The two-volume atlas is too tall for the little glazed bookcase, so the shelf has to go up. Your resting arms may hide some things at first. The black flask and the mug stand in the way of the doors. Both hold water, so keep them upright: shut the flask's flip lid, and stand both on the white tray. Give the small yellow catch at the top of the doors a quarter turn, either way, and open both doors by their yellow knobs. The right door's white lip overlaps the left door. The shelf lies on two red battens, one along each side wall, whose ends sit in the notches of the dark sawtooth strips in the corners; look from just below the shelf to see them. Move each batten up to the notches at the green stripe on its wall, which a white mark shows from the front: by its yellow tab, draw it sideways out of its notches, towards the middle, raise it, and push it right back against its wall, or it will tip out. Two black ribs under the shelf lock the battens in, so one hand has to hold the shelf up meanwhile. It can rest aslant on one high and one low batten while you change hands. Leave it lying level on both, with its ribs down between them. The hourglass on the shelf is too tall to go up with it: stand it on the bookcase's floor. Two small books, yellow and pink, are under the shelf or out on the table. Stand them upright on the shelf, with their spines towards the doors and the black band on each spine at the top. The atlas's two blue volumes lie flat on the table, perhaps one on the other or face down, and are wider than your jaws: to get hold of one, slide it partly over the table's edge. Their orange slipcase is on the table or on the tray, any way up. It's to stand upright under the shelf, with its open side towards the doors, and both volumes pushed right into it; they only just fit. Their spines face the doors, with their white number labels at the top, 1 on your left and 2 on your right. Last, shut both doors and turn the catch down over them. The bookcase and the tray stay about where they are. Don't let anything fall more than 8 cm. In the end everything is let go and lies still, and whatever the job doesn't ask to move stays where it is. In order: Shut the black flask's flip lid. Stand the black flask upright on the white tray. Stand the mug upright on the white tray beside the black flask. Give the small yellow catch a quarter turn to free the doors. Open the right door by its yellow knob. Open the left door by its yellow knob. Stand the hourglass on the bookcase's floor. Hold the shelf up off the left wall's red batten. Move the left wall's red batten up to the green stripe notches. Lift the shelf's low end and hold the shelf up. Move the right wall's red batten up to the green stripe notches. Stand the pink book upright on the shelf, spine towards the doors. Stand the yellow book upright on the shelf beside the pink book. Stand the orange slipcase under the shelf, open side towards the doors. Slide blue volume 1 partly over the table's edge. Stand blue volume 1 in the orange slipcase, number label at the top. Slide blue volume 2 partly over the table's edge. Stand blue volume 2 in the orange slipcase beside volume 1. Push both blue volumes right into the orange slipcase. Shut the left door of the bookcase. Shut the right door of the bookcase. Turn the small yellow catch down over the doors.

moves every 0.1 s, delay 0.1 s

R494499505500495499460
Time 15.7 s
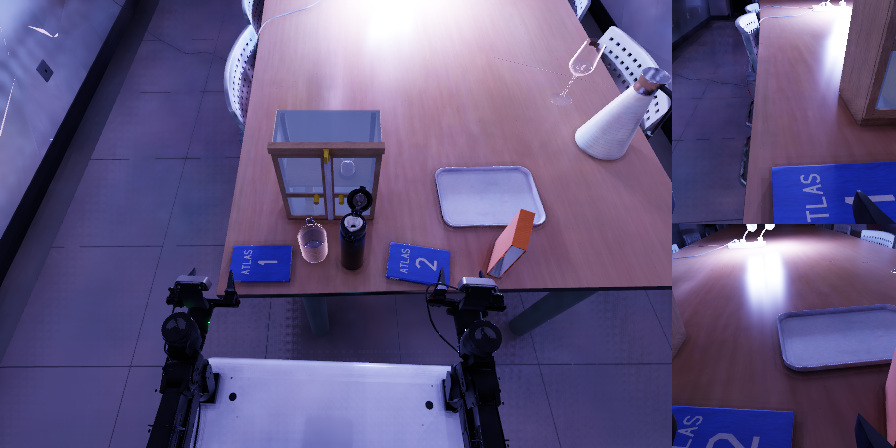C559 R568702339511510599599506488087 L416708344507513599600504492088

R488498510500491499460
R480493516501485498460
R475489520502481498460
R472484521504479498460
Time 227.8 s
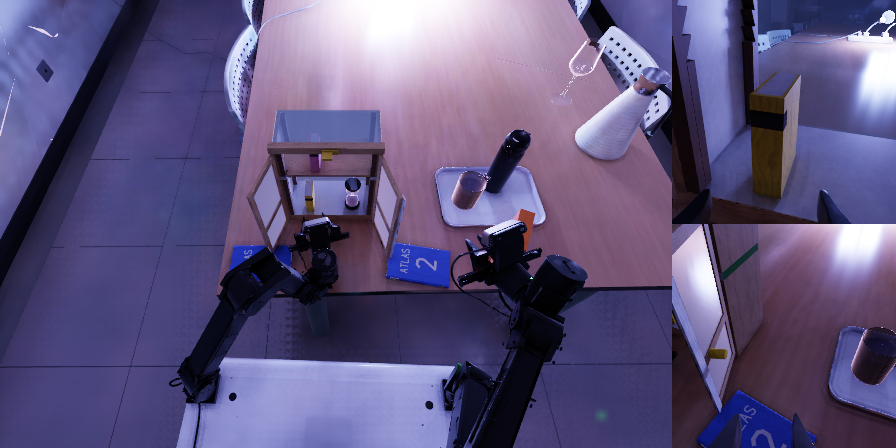C559 R565667341472536589595497531023 L476721391477500597597502523052

L496501520
L498501516499500500500
L499501515
L498500515
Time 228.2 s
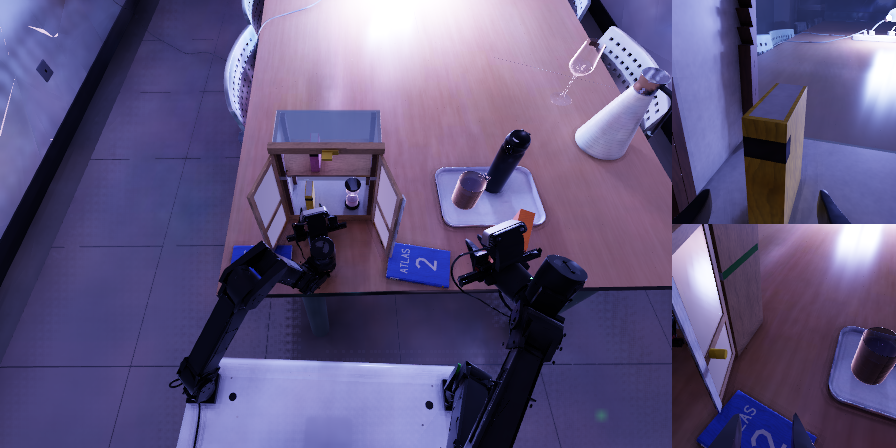C559 R565667341472536589595497531023 L474721399476501597597503524052

L498501512
L499501510
L500501507
L500500507
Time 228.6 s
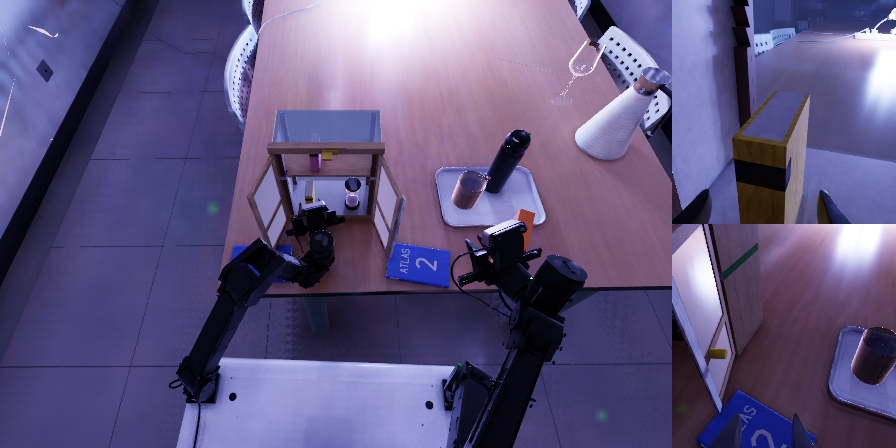C559 R565667341472536589595497531023 L473721403476501597597503524052

L499500508
L499500509
L499500508
L500500505
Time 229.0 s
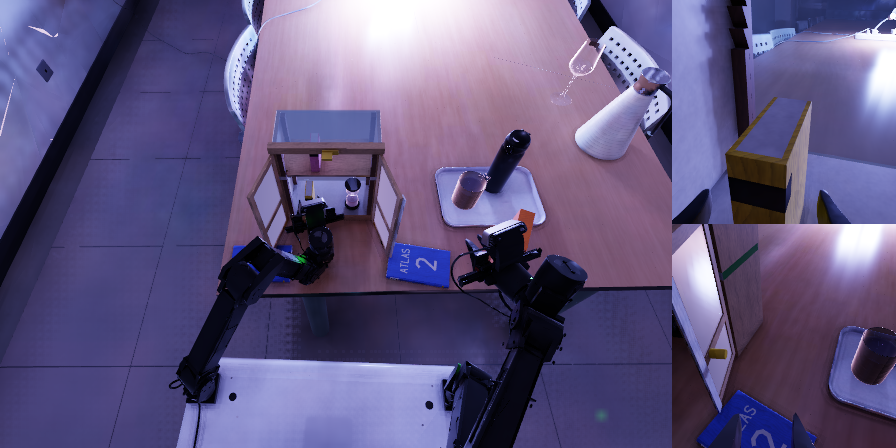C559 R565667341472536589595497531023 L473721405476501597597503524052

L501500503
L501501502501500499460
L501501502501500499460
L500499501500500499463
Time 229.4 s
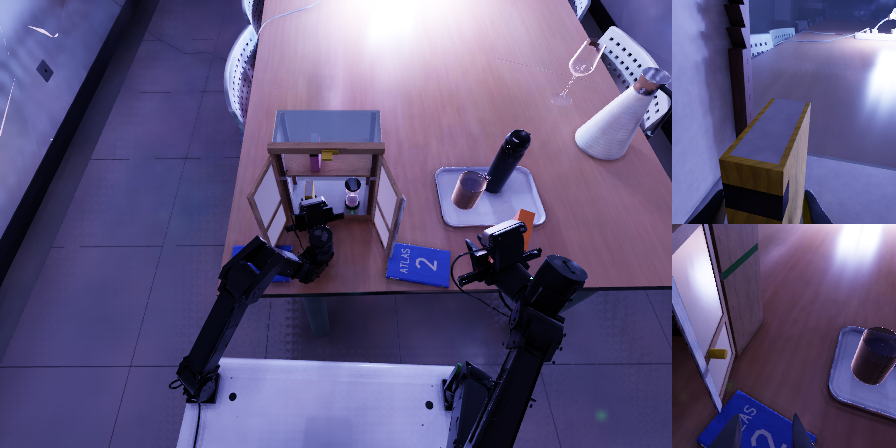C559 R565667341472536589595497531023 L473722406476501597597503524030

L500499501500500499478
L500499501500500499478
L500498501500500499478
L500498501
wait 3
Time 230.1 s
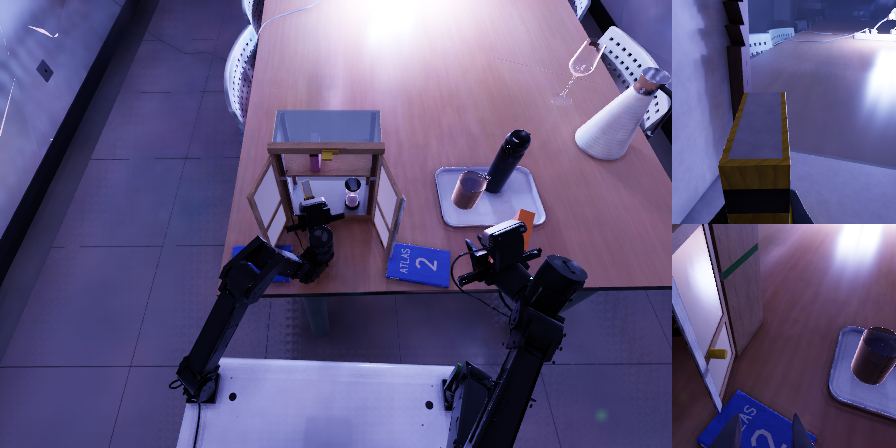C559 R565667341472536589595497531023 L473722406476501597597503524022

hold
hold
hold
L500495497
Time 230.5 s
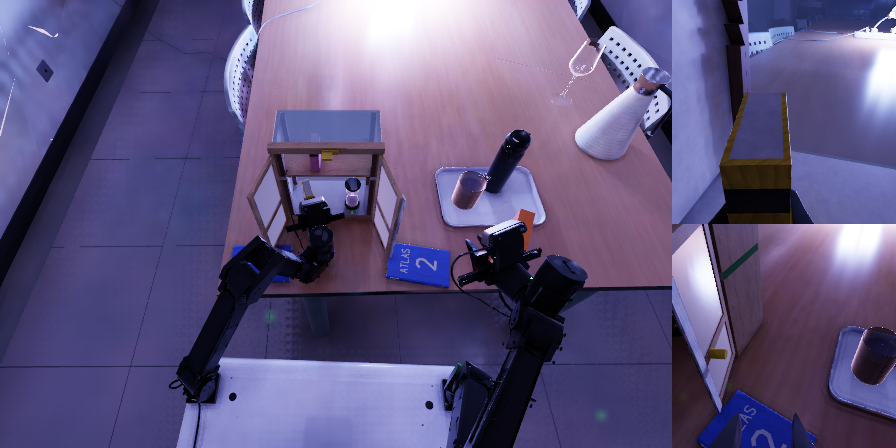C559 R565667341472536589595497531023 L473722406476502597597503524022

L500492495
L500493480
L500496467
L500497474
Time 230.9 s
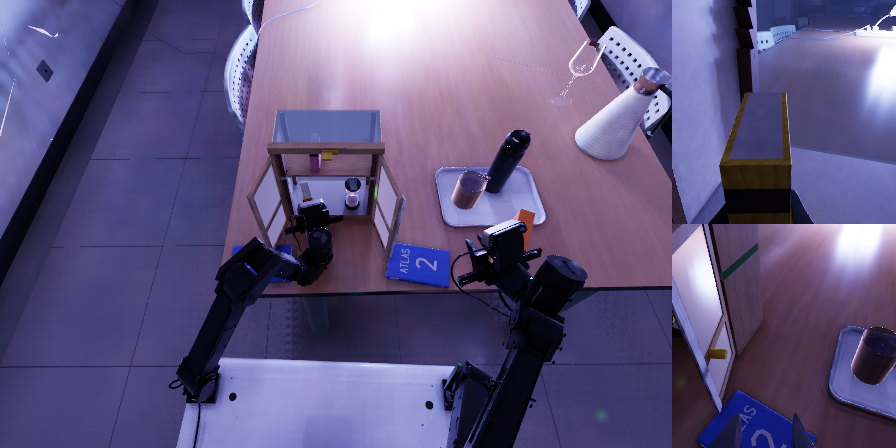C559 R565667341472536589595497531023 L472721403476502597597503524022

L501495475
L498496469
L498496475
L505483479502502501490
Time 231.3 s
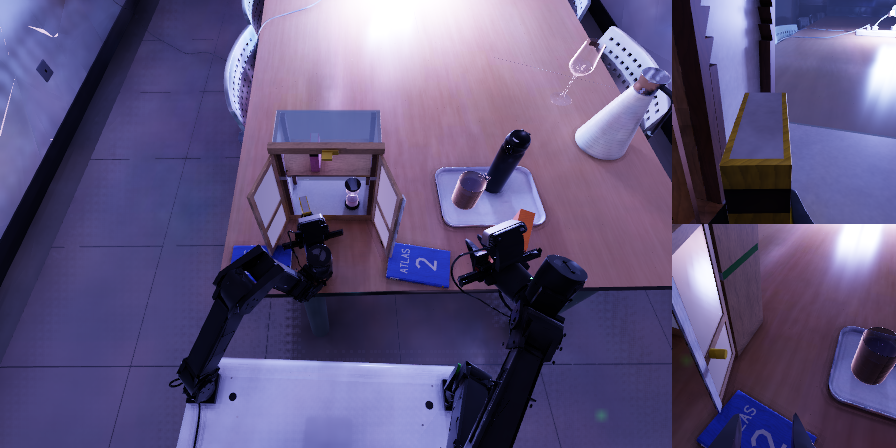C559 R565667341472536589595497531023 L472721390476502597597503524022

L508472479502505503490
L514457485504506502490
L519450493505507501490
L522449498505508501490
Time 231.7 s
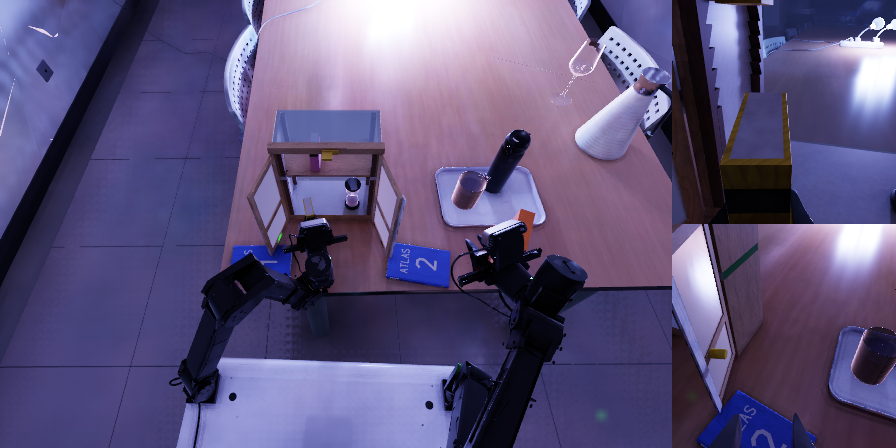C559 R565667341472536589595497531023 L476709384482499598598503518022

L525450498505509501490
L528451498505511501490
L528451498505512501490
L526449500504511502490
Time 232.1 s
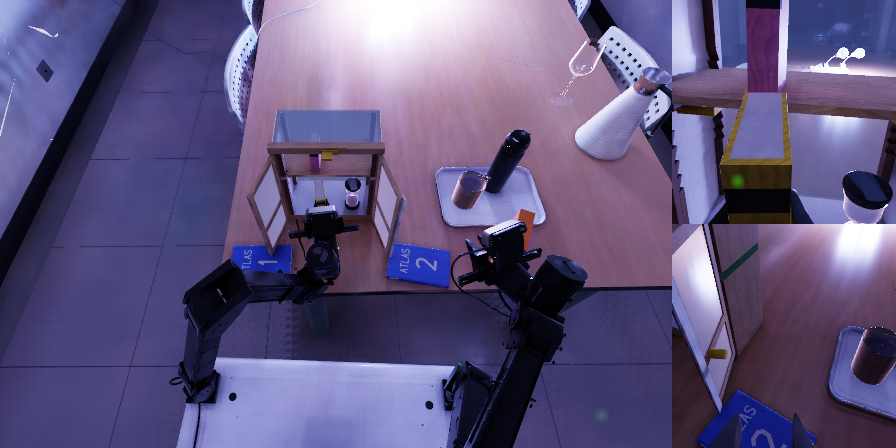C559 R565667341472536589595497531023 L485689383492492599600501508022

L524448501504511502490
L515469500503507502490
L508490499501504502490
L504501500
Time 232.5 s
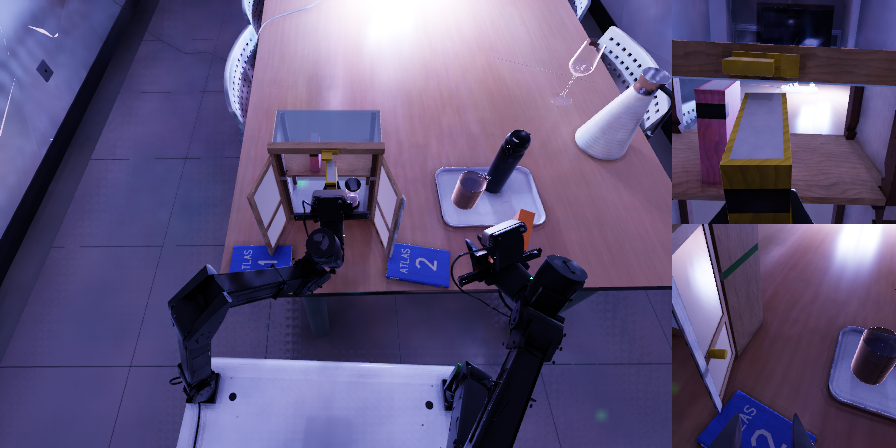C559 R565667341472536589595497531023 L491673384502488599600501498022

L503500500
L503499500
L502498500
L502498499
L502498499
L502498500
L502498500
L502499500
L502498499
L502498499
L502498500
L502498500
L502498499
L502498499
L502498500
L502498500
L502498499
L502498500
L502498500
L502498499
L502498500
L502498500
L502498502499501500490
L502498505498501501490
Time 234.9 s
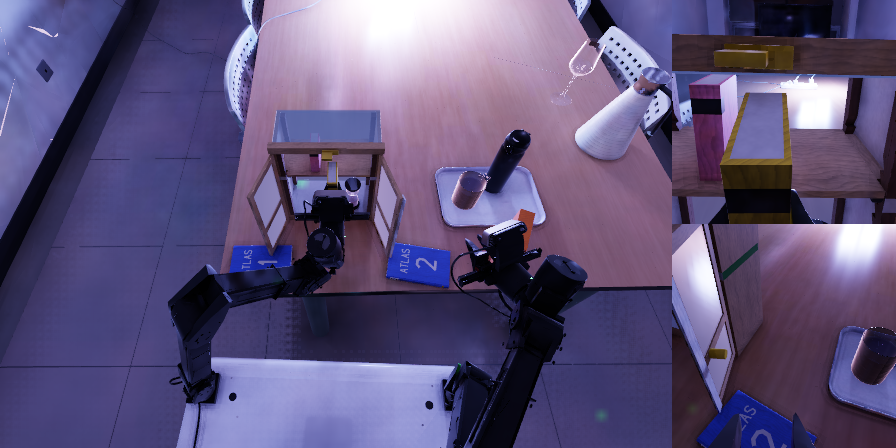C559 R565667341472536589595497531023 L491674384503489599600502497022

L502497508
L502497508499502500490
L502497508
L503499506
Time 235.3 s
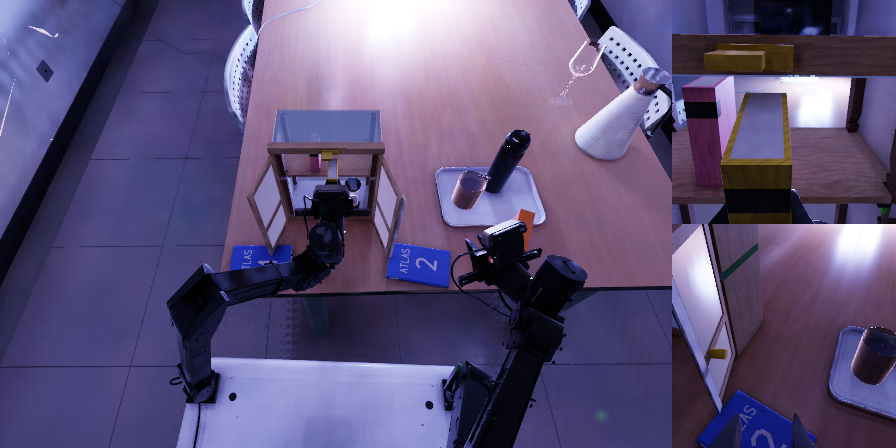C559 R565667341472536589595497531023 L492674387503492600600504497022

L503498506500501499490
L503500507
L503502508498501500490
L502502506
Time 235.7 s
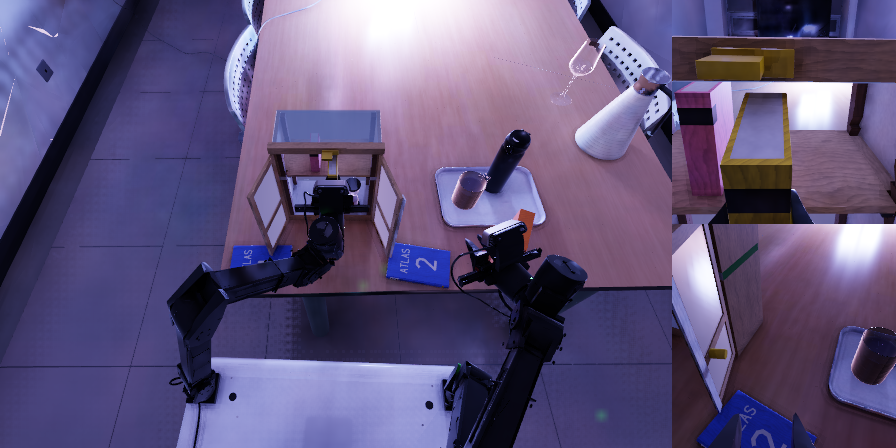C559 R565667341472536589595497531023 L492674389503493600600504497022

L503500506497501500490
L503499507495501499490
L502499506496501499490
L502499505496501500490
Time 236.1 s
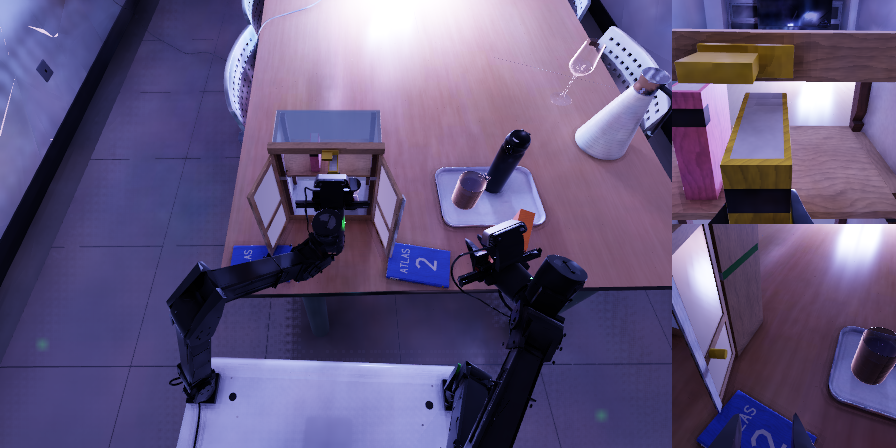C559 R565667341472536589595497531023 L492674391503498600600504497022

L501497506495501500490
L501498505495501500490
L501499506497501499490
L501498507
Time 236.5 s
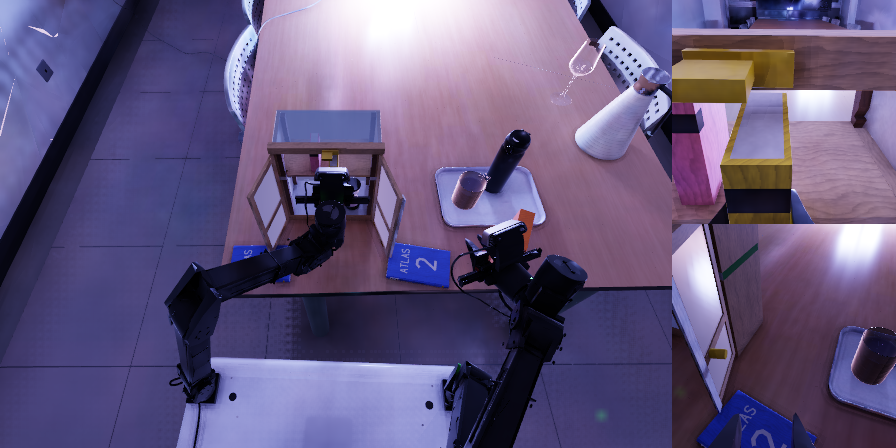C559 R565667341472536589595497531023 L492674393504505600600504496022

L501498508499501499490
L502499506
L503501506
L503500507
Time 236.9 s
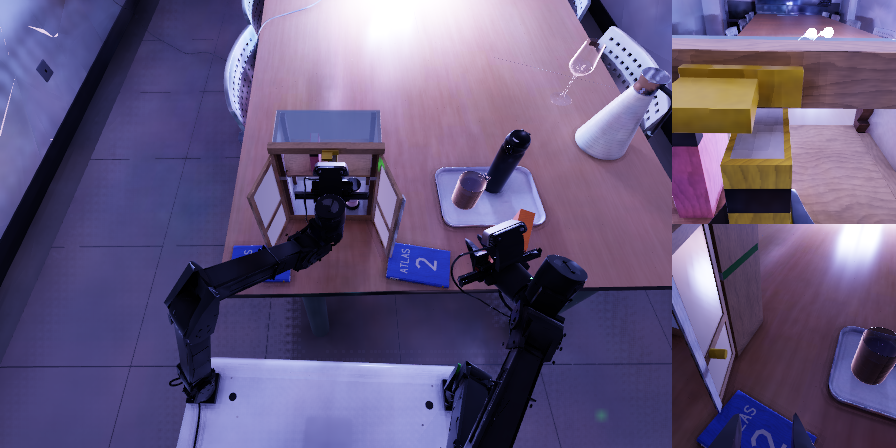C559 R565667341472536589595497531023 L492673395504506600600503496022

L502500509
L501499507
L502499507
L503499508
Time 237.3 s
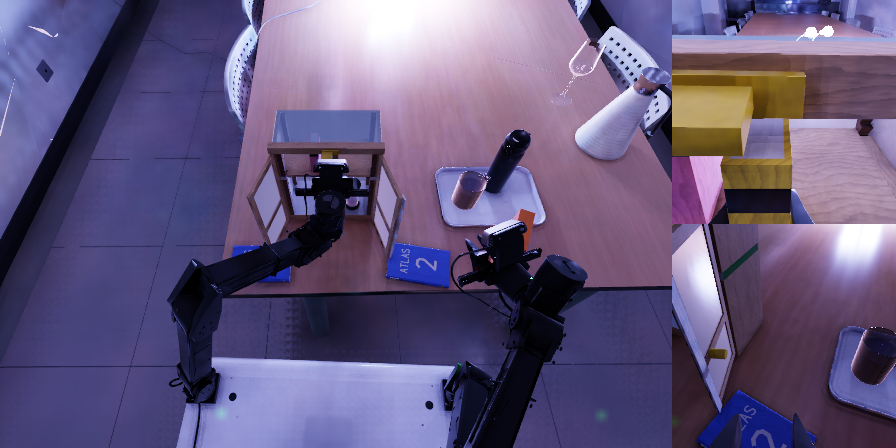C559 R565667341472536589595497531023 L492673398504507600600503495022

L502500509
L501500507
L502499507
L503498507
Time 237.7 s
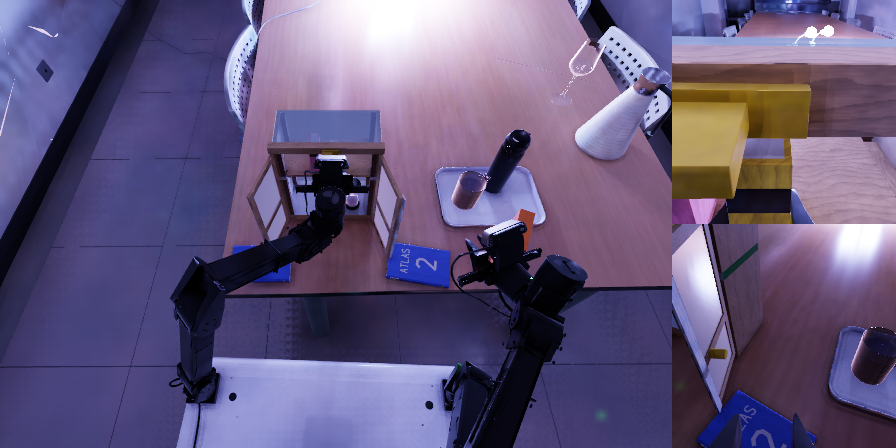C559 R565667341472536589595497531023 L492673400504507600600503495022

L502499508
L502500507
L502500507
L502501508
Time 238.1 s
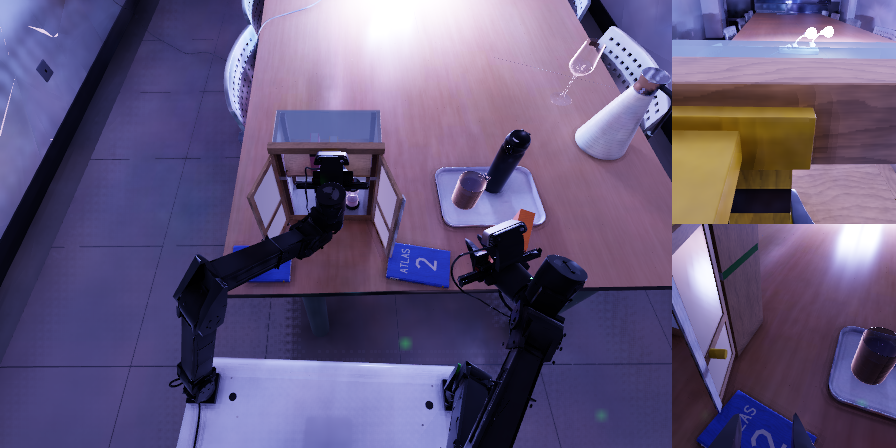C559 R565667341472536589595497531023 L492673402504507600600503495022

L502501509
L502500507
L502500503
L502500501
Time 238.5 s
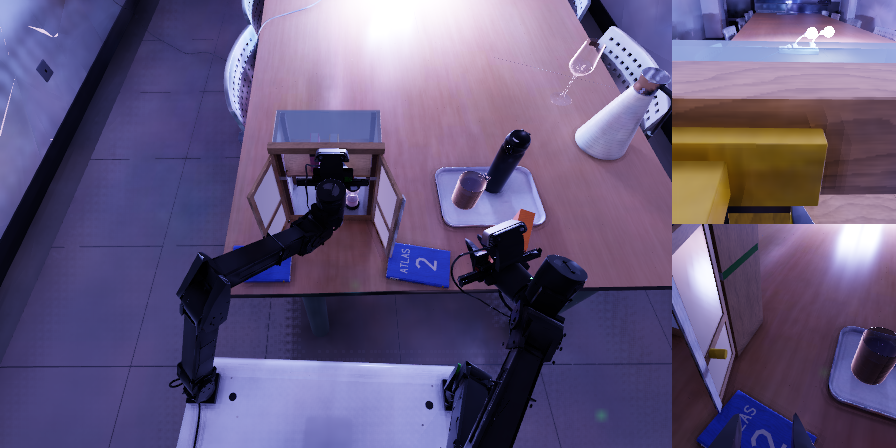C559 R565667341472536589595497531023 L492674405504507600600503495022

L502500501
L502500501
L502500501
hold
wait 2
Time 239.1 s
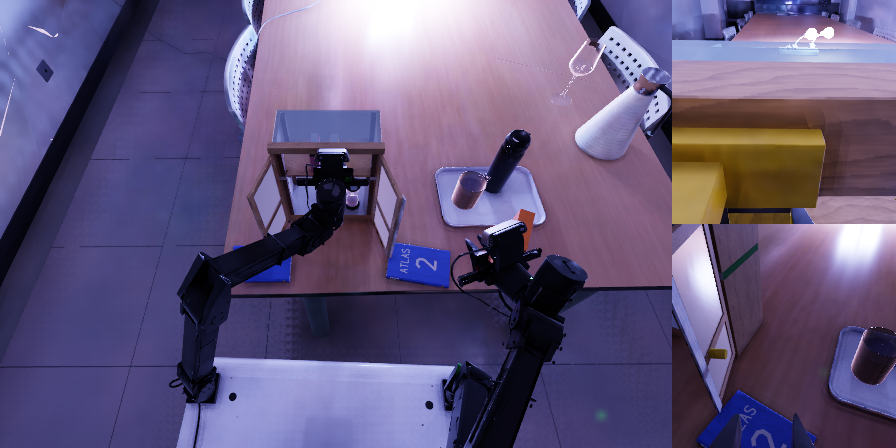C559 R565667341472536589595497531023 L493674405504506600600503495022

hold
L500500500500500500518
L500500500500500500518
L500500500500500500514
hold
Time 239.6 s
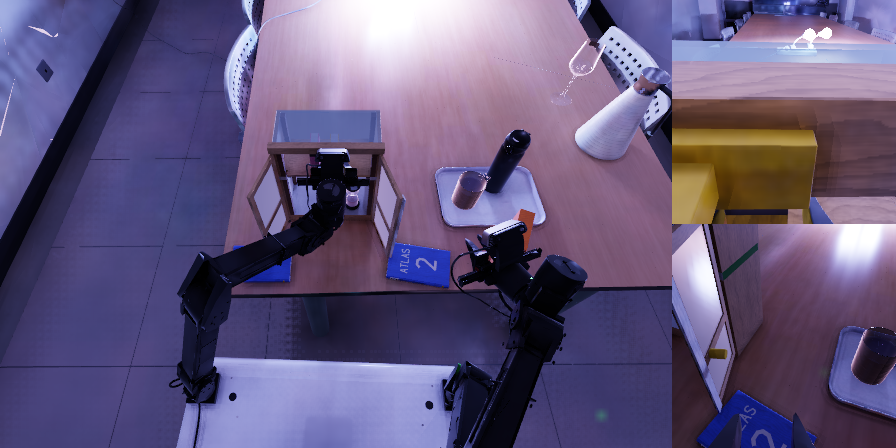C559 R565667341472536589595497531023 L493674405505506600600503495038

hold
hold
hold
R507508500501505500540 L499500492
R514516500502510500540 L499500484
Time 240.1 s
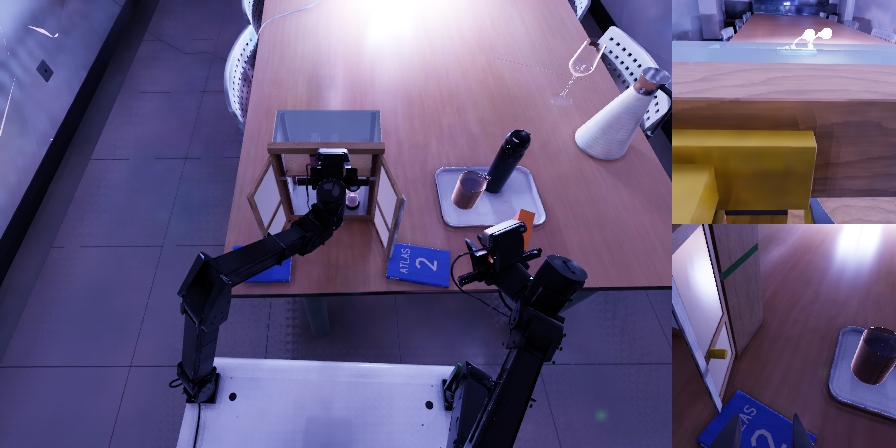C559 R565667341472536589595497531030 L493674405505506600600503495039

R523522501502516500529 L499498473
R527524501503518500510 L499494467
R521517501502514500500 L498495475
R520515501502514500500 L492497474
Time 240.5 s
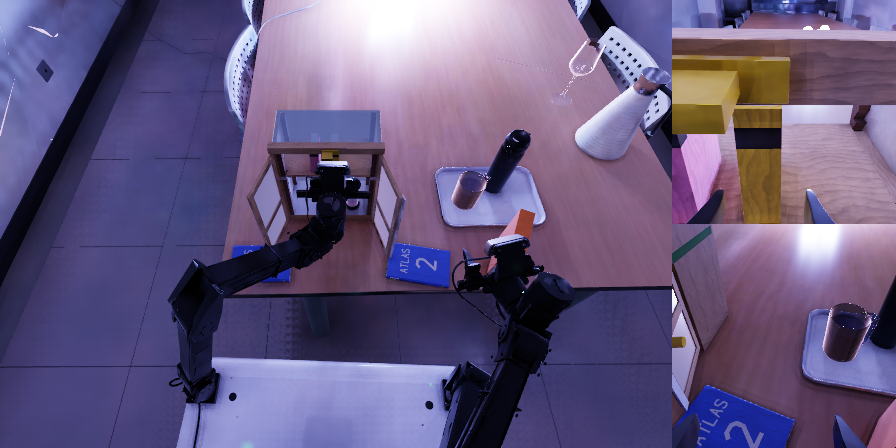C559 R572677340488535593599497514065 L493674395506506600600503494039

R522518501503515500500 L484499470499500501500
R522519500503515500500 L485496470
R522517500503515499500 L482496472498501499500
R523517501503515499500 L477500472497502500500
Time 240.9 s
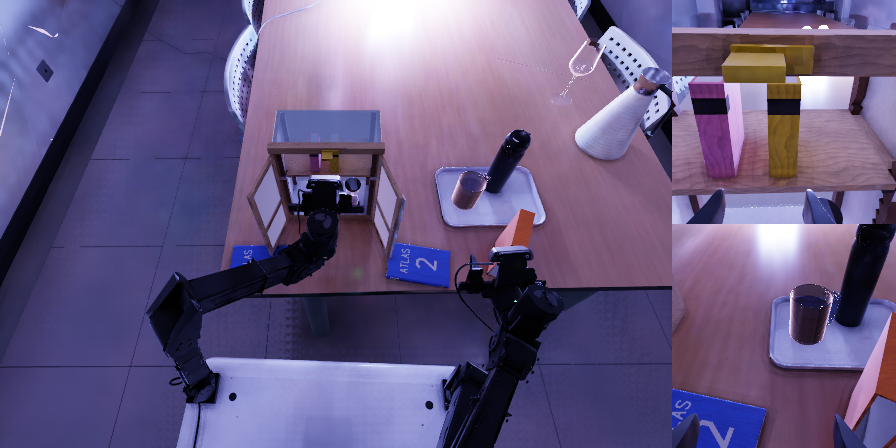C559 R579685340504533594600497496065 L488673385507507600600503493039

R523518501503515500500 L474501472497502500500
R522517500503515500500 L475501472497503500500
R522516500504516499500 L474503474496504500500
R522517500504516499500 L473502475496504499500
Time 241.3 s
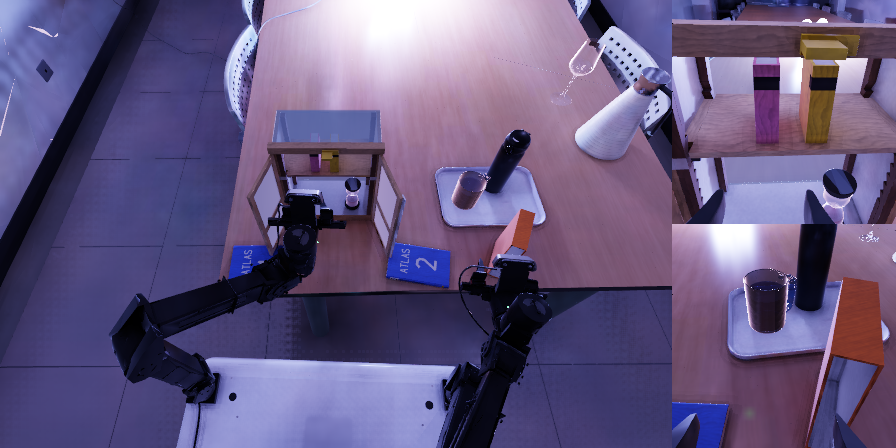C559 R587694340521532592598497478065 L478672374510510599599502490039

R523517500504516499500 L471503477496504500500
R523516499504516499500 L470503478496504500500
R523515499504515500500 L471503479496504500500
R515506500503510500500 L471504480496504500500
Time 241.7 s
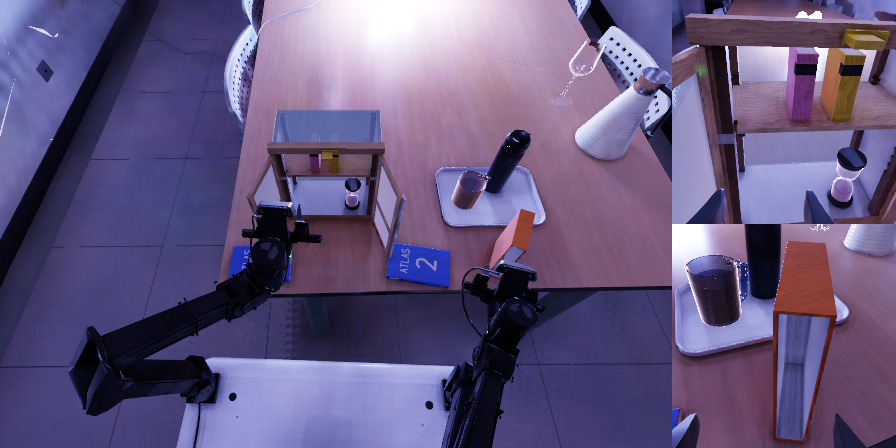C559 R594703339539530587592498460065 L466671366515513598599499485039

R507498500503505499500 L470504480495504501500
R503495501502502499500 L469504480495504502500
R502497500 L469505480495505502500
R502497500 L470506480495505503500
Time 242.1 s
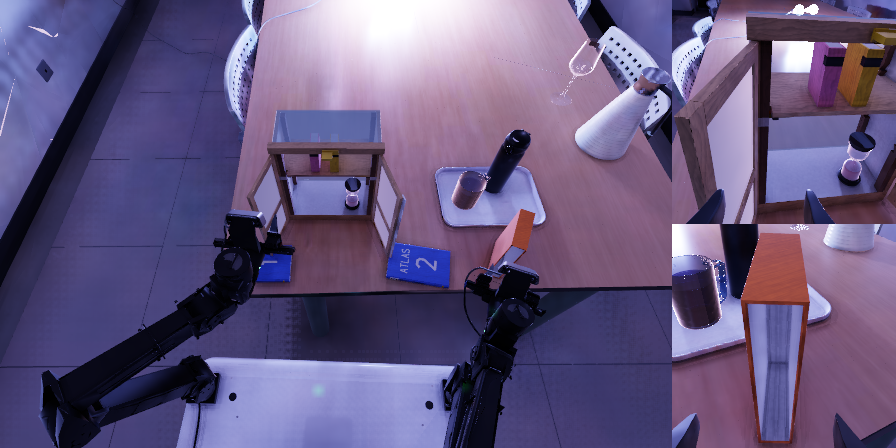C559 R597705339543529585589498455065 L453669359519516597598498481039

R502496500 L471505481495505503500
R502497500 L471505481494505504500
R502497500 L471506481494505505500
R502497500 L471505482494505505500
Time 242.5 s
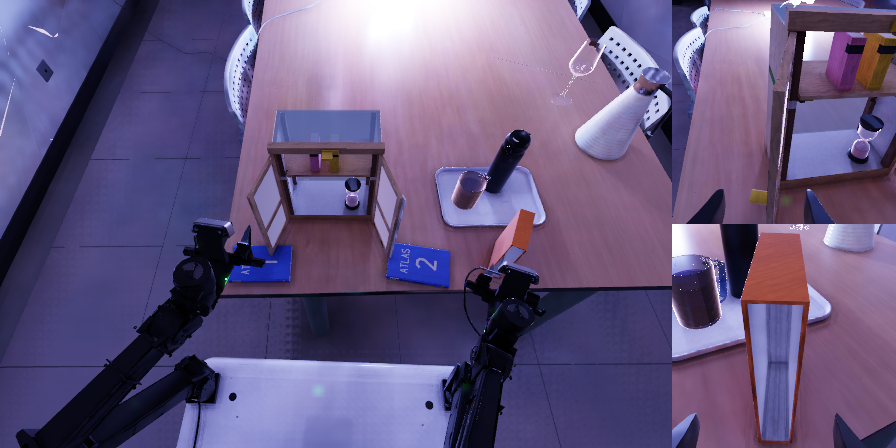C559 R597705339543529585589498455065 L440668352523521595597498477039

R501496500 L470502483494506505500
R501497500 L471502484494507505500
R502497500 L476503485494508505500
R502497500 L488505489496507504500
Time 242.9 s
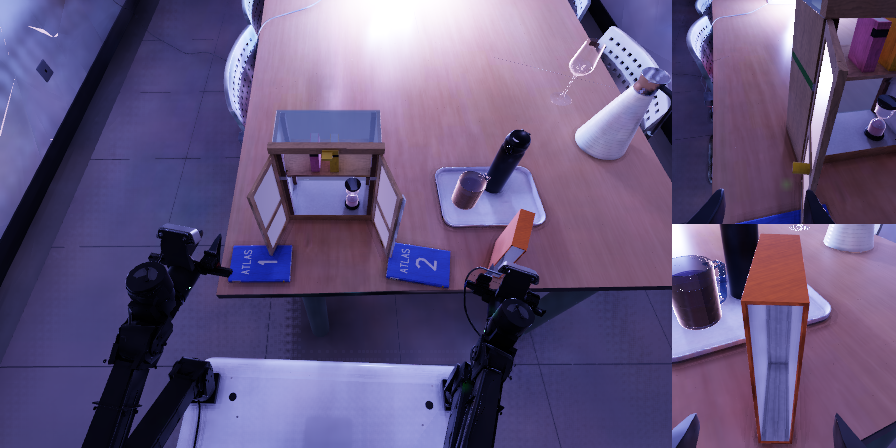C559 R597705339543528585589498455065 L427667347524525594597500475039

R501497500 L491504493496507503500
R501497500 L488503496496506502500
R502497500 L488502497496506502500
R502497500 L492503496497506501500
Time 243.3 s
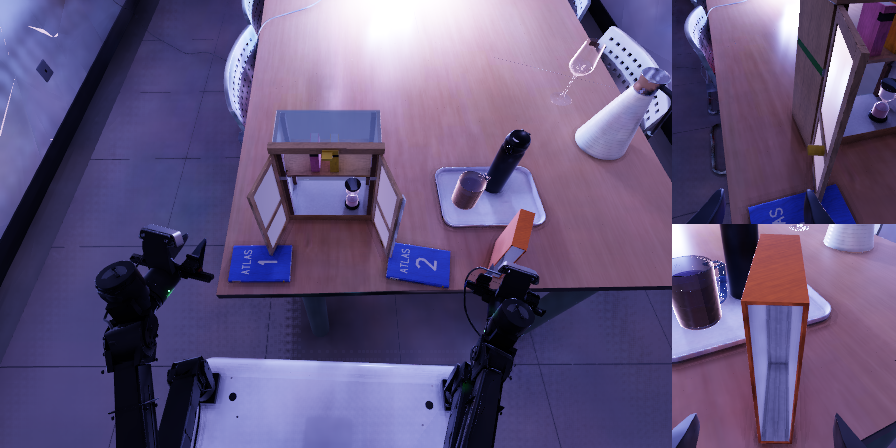C559 R597705339543528585589498455065 L419666345528531591595502470039

R502497500 L494503497497505501500
R502497500 L495503498498504501500
R502497500 L496502498498504501500
R501497500 L496502498498503500500
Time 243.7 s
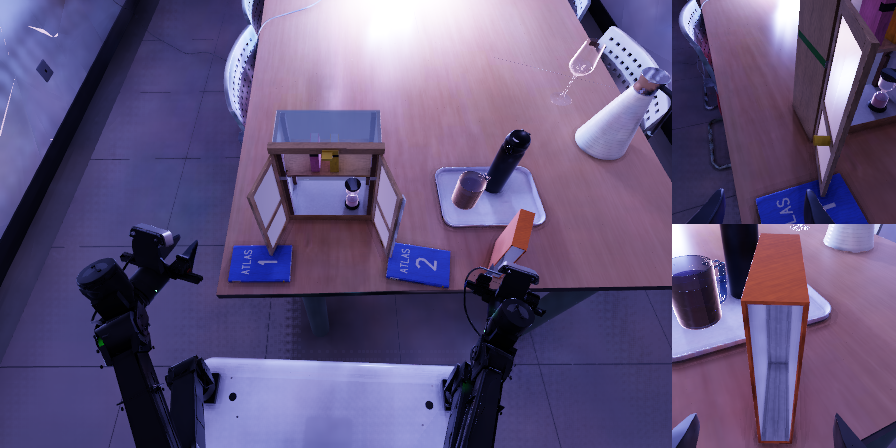C559 R597705339543529585589498455065 L415666344531533589594503467039

R501497500 L496502498498503500500
R501498500 L496502498498503500500
R501498500 L499502498498503500500
R501498500 L502503499
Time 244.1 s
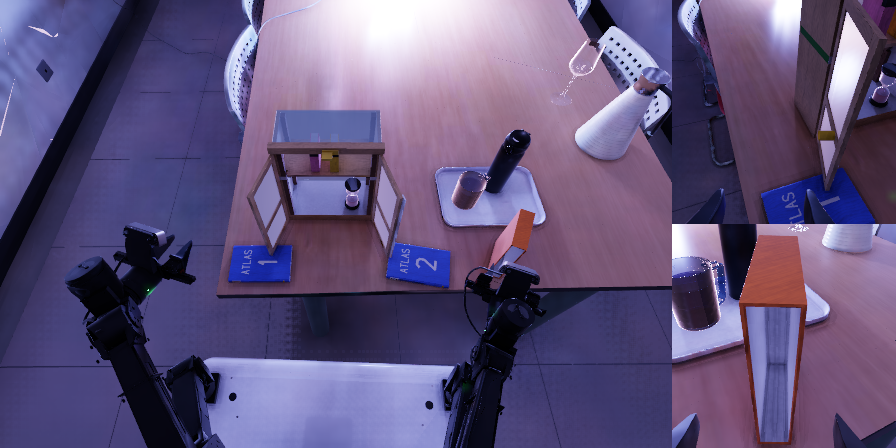C559 R597704339544528585589498455065 L413666344532535588594503465039

L502503499
L502502499
L502502499
L502502499
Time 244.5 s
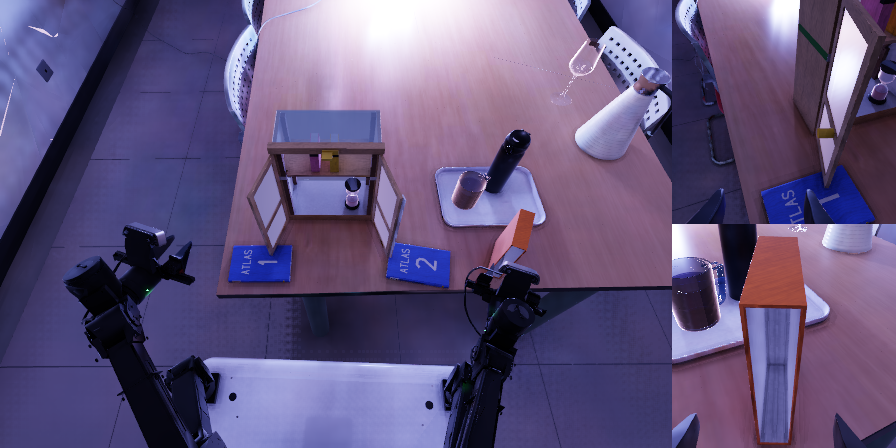C559 R597704339544528585589498455065 L413666344533535588593503464039

L502502499
L502502500
L502502500
L502502500
L502502499
L502502499
L502502500
L502502500
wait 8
R503502507
R506504514
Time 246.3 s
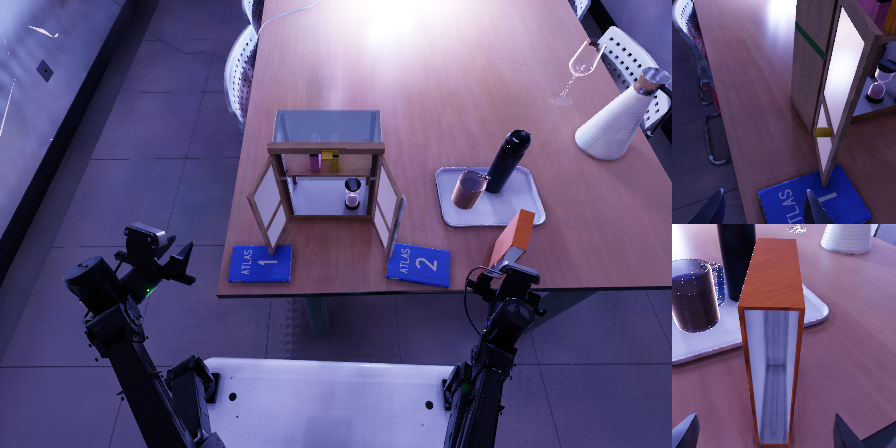C559 R597704339544528585589498454065 L413667344534535587593503463039

R510504521
R511502524
R508499518503499499500
R506498515503499498500
